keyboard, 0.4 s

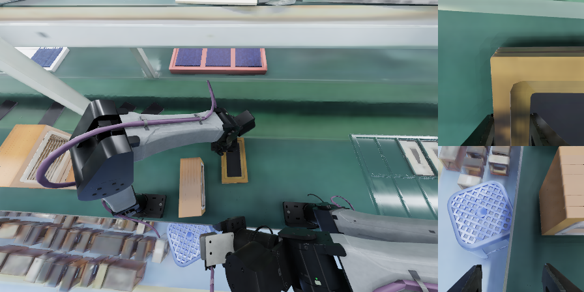R -14 432 -119, -65 75 -5, -8 0 100, 40. L 10 524 191, 0 99 13, 100 0 1, 22. Camera 568, -2 94 35, 100 2 0

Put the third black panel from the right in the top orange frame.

L> d1 r1 z67
